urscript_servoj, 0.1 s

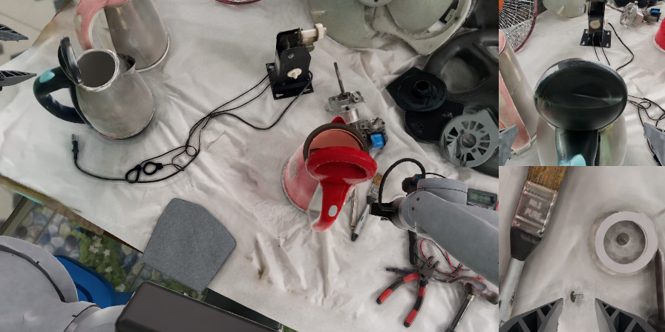R joints -24 -40 -26 -85 113 29 -27, 377 -248 32, 14 3 -99, 20 -98 0, 20. L joints 144 20 -74 -52 -111 -38 -75, 355 529 299, 53 -60 -60, -76 -65 -2, 82. Camera 97 -5 942, 30 11 -95, 34 -94 0
servoj([-0.4260, -0.6997, -0.4472, -1.4763, 1.9663, 0.5108, -0.4637]) # right
rq_move(194) # right
servoj([2.5102, 0.3565, -1.2839, -0.9051, -1.9365, -0.6711, -1.3046]) # left
rq_move(3) # left

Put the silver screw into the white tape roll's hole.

servoj([-0.4360, -0.7106, -0.4496, -1.4621, 1.9623, 0.5055, -0.4554]) # right
rq_move(192) # right
rq_move(1) # left
